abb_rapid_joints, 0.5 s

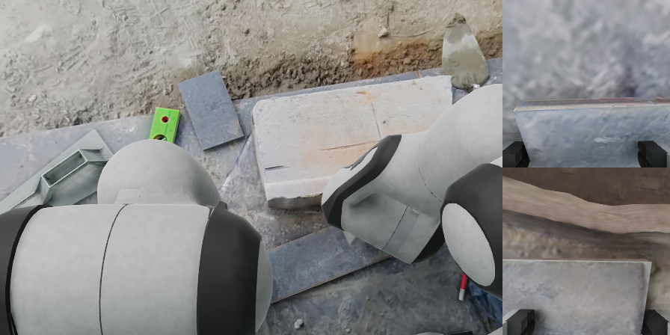R joints 7 17 5 -166 51 173 -5, 264 -191 18, -15 9 -98, 18 -98 -12, 78. L joints -4 17 -10 -165 -39 153 57, 207 129 19, -45 -24 -86, 26 -96 13, 78. Camera 105 96 1059, 29 -5 -96, -17 -99 0
T_ROB_R: MoveAbsJ [6.6,16.9,5.2,-166.0,50.6,172.7,-5.2], vmax, fine, tool0;
T_ROB_R: g_MoveTo 78.0;
T_ROB_L: MoveAbsJ [-3.6,16.6,-10.1,-165.5,-38.9,153.0,57.3], vmax, fine, tool0;
T_ROB_L: g_MoveTo 78.0;

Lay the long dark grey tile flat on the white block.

T_ROB_R: MoveAbsJ [15.7,9.8,-0.1,-169.2,49.5,168.3,5.7], vmax, fine, tool0;
T_ROB_L: MoveAbsJ [-7.3,12.3,-9.0,-162.1,-30.2,145.3,49.8], vmax, fine, tool0;
